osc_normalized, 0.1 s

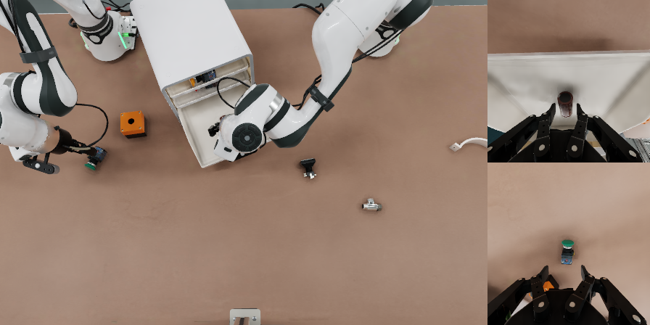R 478 -510 104, -20 6 -98, -29 -96 0, 74. L 384 -50 99, -53 -21 -82, 38 -93 -1, 49. Camera 865 30 1038, -34 -2 -94, 0 100 -2

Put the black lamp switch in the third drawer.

[0.000, 0.000, 0.000, 0.000, 0.000, 0.000, -0.66, -0.001, 0.002, 0.046, 0.000, 0.000, 0.000, -0.09]
